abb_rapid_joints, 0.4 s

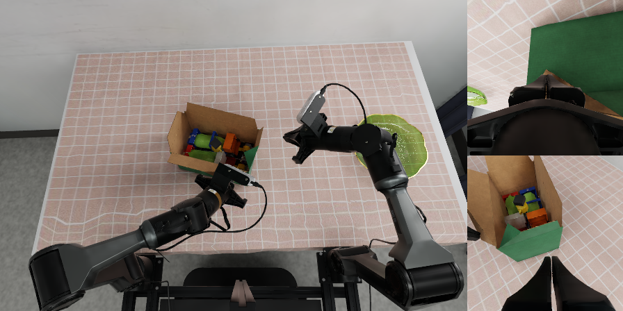R joints 6 74 -66 39 58 -63, 305 -142 249, 38 58 -72, 83 -55 -1, 0. L joints -62 78 -52 31 36 -52, 216 17 158, 52 -34 -78, 53 85 -1, 0. Camera -6 1 915, 37 0 -93, -4 -100 -2
T_ROB_R: MoveAbsJ [6.5,74.5,-65.6,38.8,58.1,-62.6], vmax, fine, tool0;
T_ROB_R: g_MoveTo 0.0;
T_ROB_L: MoveAbsJ [-62.2,78.3,-51.6,30.9,36.0,-52.0], vmax, fine, tool0;
T_ROB_L: g_MoveTo 0.0;

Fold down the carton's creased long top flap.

T_ROB_R: MoveAbsJ [6.5,74.5,-65.6,38.8,58.1,-62.5], vmax, fine, tool0;
T_ROB_L: MoveAbsJ [-63.8,77.2,-51.7,31.0,39.0,-52.7], vmax, fine, tool0;
